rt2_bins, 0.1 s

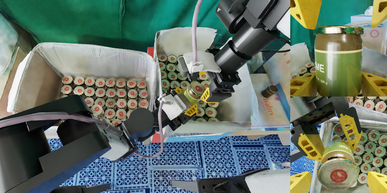R 265 -166 527, -7 30 -95, 99 12 -4, 64. L 257 -148 460, 52 -86 4, -85 -52 -6, 48. Camera 53 5 888, 46 -5 -89, -5 -100 3

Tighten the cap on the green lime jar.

0 128 128 128 128 128 128 82 128 128 128 128 128 128 247
